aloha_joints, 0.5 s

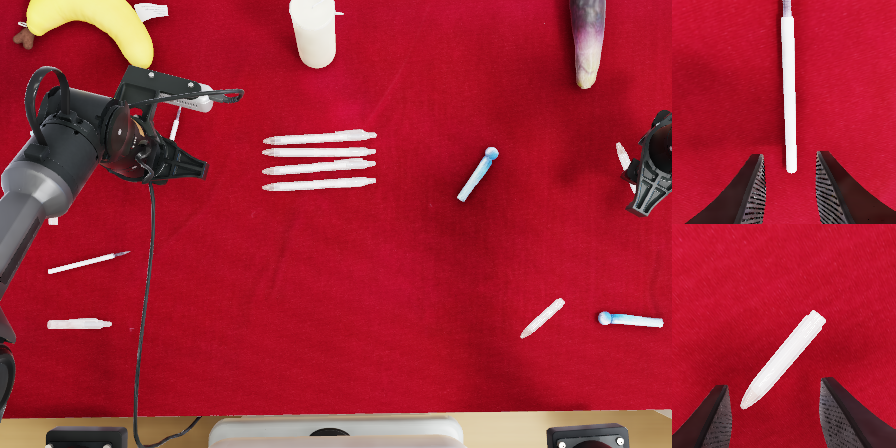R joints -14 119 -75 -3 50 111, 369 -391 46, -1 0 -100, -86 52 1, 42. L joints -13 122 -78 2 52 1, 377 221 45, -2 0 -100, -26 -97 0, 23. Camera 257 -10 853, 5 0 -100, -2 -100 -1
[-0.218, 2.134, -1.360, 0.037, 0.910, 0.009, 0.23, -0.250, 2.081, -1.303, -0.054, 0.866, 1.940, 0.42]

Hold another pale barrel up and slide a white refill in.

[-0.218, 2.134, -1.360, 0.037, 0.910, 0.009, 0.24, -0.258, 2.136, -1.262, -0.059, 0.771, 1.939, 0.42]
